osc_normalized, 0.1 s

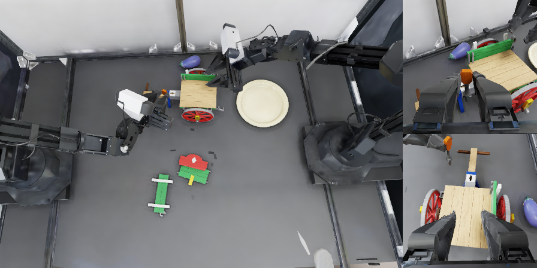R 222 -71 155, 1 80 -60, 100 0 1, 32. L 178 65 153, 83 -47 -30, -49 -87 1, 15. Camera -162 -30 810, 31 -1 -95, -6 -100 -1

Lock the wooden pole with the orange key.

[0.000, 0.000, 0.000, 0.000, 0.000, 0.000, -0.06, 0.042, -0.028, 0.023, -0.022, -0.030, 0.112, 1.00]
